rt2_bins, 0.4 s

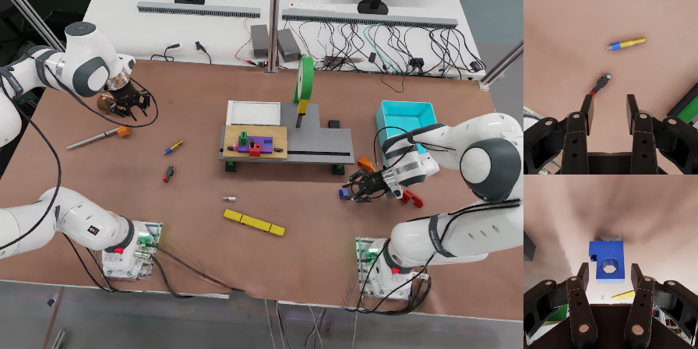R 249 -366 51, -13 69 -71, -98 -18 0, 52. L 397 460 320, 0 0 -100, 58 -81 0, 35. Camera -163 -22 1113, 41 2 -91, 7 -100 1

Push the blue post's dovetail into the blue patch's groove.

0 128 129 127 128 128 129 103 128 128 128 128 128 128 155
